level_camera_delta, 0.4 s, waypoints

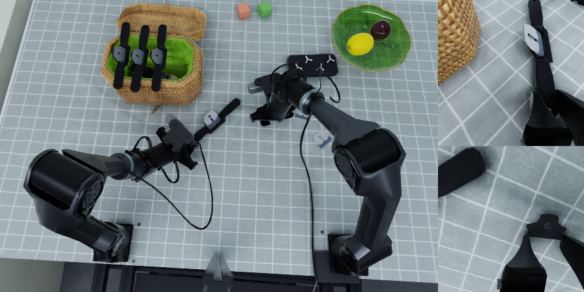R 157 863 353, -1 100 2, 95 1 33, 43. L -76 864 286, 50 71 49, 69 1 -72, 24. Camera 878, 0 95 30, 100 0 0

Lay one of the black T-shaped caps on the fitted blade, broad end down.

R498480499499500499495 L500500500500500500476
